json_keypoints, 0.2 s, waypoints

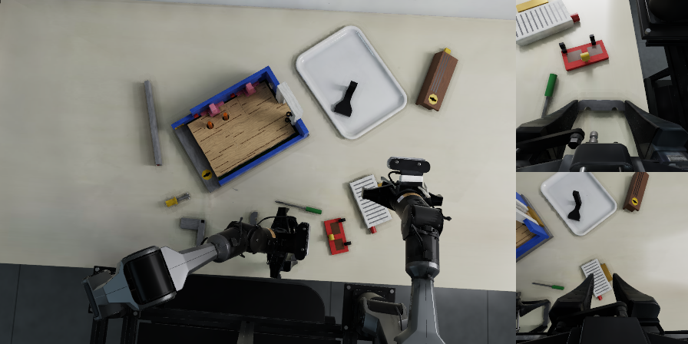R 281 -319 156, 40 0 -92, -2 -100 -1, 34. L 139 -113 16, -3 -53 -85, -100 5 0, 79. Camera 127 -26 1315, 14 1 -99, 7 -100 0
{"right": {"points": [232.6, -318.2, 265.7, 281.4, -292.0, 156.0, 280.1, -345.5, 155.6]}, "left": {"points": [142.3, -50.0, 118.0, 89.3, -110.8, 16.2, 188.5, -115.8, 16.0]}}

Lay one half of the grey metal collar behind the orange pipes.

{"right": {"points": [232.9, -317.9, 265.9, 281.5, -291.4, 156.1, 280.3, -345.6, 155.8]}, "left": {"points": [141.6, -48.7, 118.7, 108.4, -110.0, 16.7, 167.3, -113.0, 16.4]}}
